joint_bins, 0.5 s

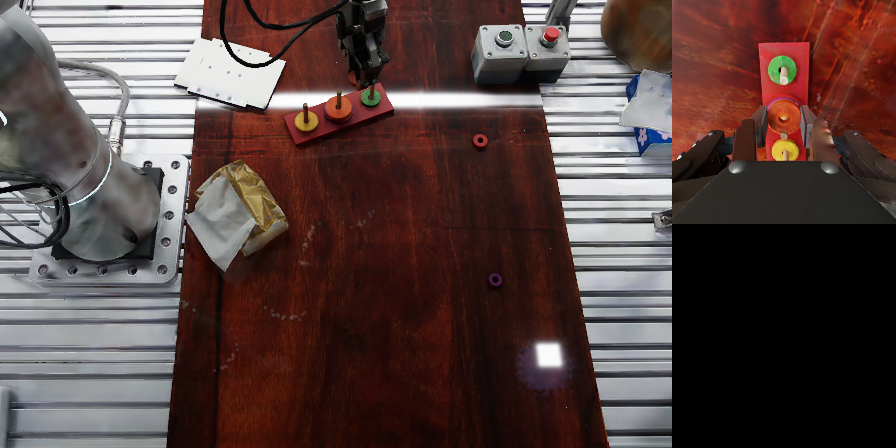R joints -29 -36 63 132 -51 48 50, 390 207 97, 0 0 -100, 37 -93 0, 30. Camera 360 -353 847, -1 38 -93, 100 0 0

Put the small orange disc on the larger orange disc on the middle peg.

121 133 132 137 128 133 128 0
